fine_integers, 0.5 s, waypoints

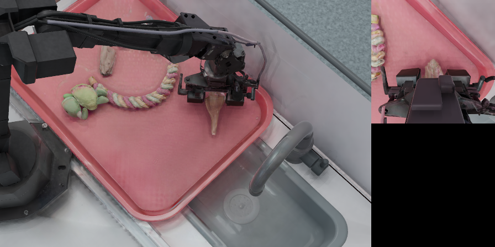R 316 -110 25, 2 -1 -100, 69 -72 2, 33. Camera 17 -371 787, 28 31 -91, 75 -67 0
31576,-11003,2532,29059,11604,272,3270

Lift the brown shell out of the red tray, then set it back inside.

31798,-10923,3020,29128,11644,251,4240
